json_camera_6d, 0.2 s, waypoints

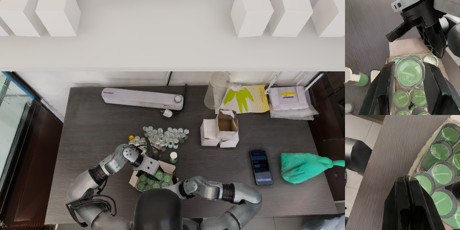R -37 323 883, -72 45 53, -27 -88 39, 0. L -50 232 859, 67 60 43, -47 80 -37, 29. Camera 1038, 1 -42 -91
{"right": {"position": [-0.037, 0.323, 0.883], "rotation": [-0.641, -0.136, -0.755, -0.269, -0.882, 0.387], "gripper": 0.000}, "left": {"position": [-0.050, 0.232, 0.859], "rotation": [0.567, -0.048, -0.822, -0.473, 0.798, -0.373], "gripper": 0.029}}

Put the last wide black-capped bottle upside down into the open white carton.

{"right": {"position": [-0.034, 0.326, 0.889], "rotation": [-0.657, -0.143, -0.740, -0.256, -0.881, 0.398], "gripper": 0.000}, "left": {"position": [-0.050, 0.239, 0.872], "rotation": [0.568, -0.050, -0.821, -0.473, 0.797, -0.376], "gripper": 0.000}}
